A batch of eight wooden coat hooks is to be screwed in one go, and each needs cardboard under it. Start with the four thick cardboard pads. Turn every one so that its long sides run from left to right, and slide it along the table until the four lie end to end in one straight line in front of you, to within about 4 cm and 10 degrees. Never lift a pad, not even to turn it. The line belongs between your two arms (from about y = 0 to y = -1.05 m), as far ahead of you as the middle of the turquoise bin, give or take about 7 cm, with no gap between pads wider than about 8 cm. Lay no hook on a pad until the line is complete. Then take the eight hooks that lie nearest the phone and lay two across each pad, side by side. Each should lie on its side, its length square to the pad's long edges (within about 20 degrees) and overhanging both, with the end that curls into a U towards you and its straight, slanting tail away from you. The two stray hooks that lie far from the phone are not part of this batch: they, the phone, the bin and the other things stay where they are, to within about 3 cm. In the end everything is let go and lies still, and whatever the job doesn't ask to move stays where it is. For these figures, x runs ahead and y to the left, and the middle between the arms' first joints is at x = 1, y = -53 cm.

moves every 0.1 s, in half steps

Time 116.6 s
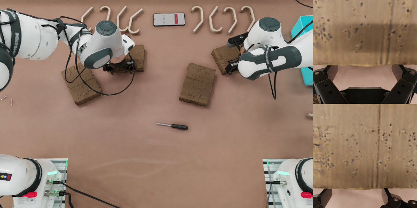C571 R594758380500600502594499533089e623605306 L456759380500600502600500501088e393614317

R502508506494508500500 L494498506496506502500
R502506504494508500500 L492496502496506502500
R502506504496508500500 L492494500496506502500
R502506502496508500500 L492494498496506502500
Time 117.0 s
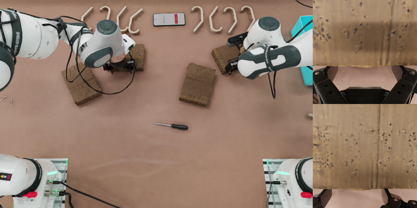C571 R594758380500600502594499533089e623606306 L456760381500600501600500501088e393615318

R502506502496508500500 L492494498496506500500
R502506502496508500500 L492494498496506500500
R502506502496508500500 L492496498496506500500
R502506502496508500500 L492496496496506500500
R500506504496506500500 L494496496496504500500
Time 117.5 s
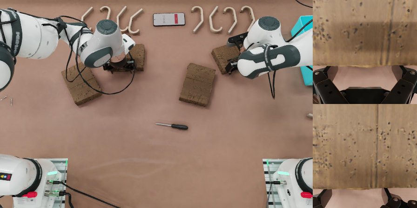C571 R594758380500600501595499531089e623606307 L456760381500600501600500500088e393615318

R500504504 L494496496496504500500
R500502504 L494496496496504500500
R500502502 L494494496496504500500
L494494496496504500500
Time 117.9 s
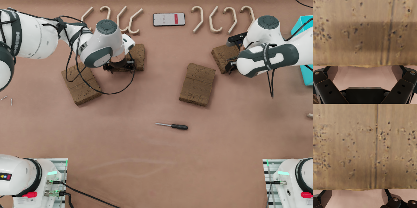C571 R594759381500600500595499530089e622606307 L456760381500600501600500500088e393615318

L494494496
L494494496
L496494496
L498494496
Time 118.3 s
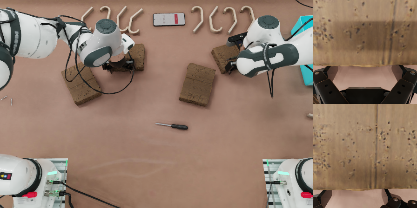C571 R594759381500600500595500530089e622607307 L455759381500600501600500499088e393615318

L500496496
L502496496
L502498494
L502498494
R502488496 L502484490
R502478492 L502470484
R504446484 L498436476
